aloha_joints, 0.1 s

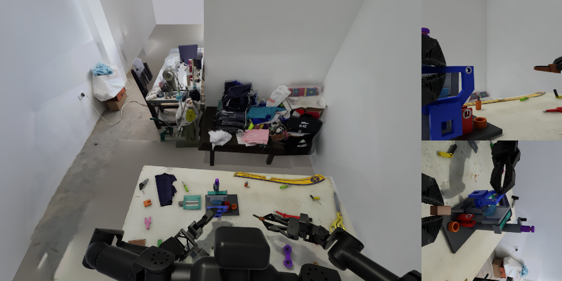R joints -69 -103 106 -132 -53 -14 27, 304 -174 142, 35 85 -39, 92 -38 -1, 14. L joints -53 71 -120 -144 -44 48 33, 341 66 137, 77 -64 0, 0 0 -100, 10. Camera -62 75 1182, 63 3 -77, 7 -100 1
[-0.923, 1.236, -2.097, -2.508, -0.763, 0.838, 0.577, 0.11, -1.206, -1.795, 1.858, -2.296, -0.918, -0.251, 0.476, 0.15]

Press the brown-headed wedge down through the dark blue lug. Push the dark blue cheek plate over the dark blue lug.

[-0.927, 1.237, -2.093, -2.505, -0.752, 0.825, 0.577, 0.00, -1.206, -1.795, 1.858, -2.296, -0.918, -0.251, 0.476, 0.00]
